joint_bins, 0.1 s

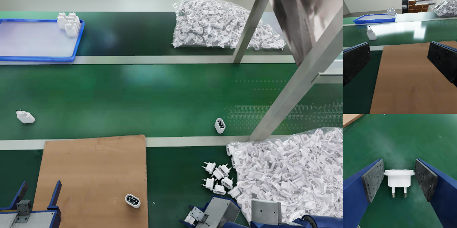R joints -46 75 9 -106 29 70 34, 312 -27 23, 31 43 -85, 80 -60 -1, 45. L joints -44 -88 107 -145 32 34 -20, 389 408 139, 93 2 -37, 1 -100 -4, 86. Camera 200 57 842, 52 -4 -85, -4 -100 3

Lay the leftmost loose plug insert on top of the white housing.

128 128 128 128 128 128 128 115 128 128 128 128 128 128 128 255
